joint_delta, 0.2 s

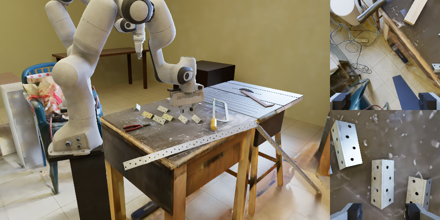R joints -19 31 28 -126 -31 151 -19, 534 -176 69, 1 -2 -100, 99 12 0, 47. L joints -2 -20 15 -147 7 128 68, 404 369 290, 0 0 -100, -28 -96 0, 77. Camera 42 -1251 521, 30 88 -36, 95 -32 0

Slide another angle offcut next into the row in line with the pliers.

R493501510500518498499501 L500500500500500500500501
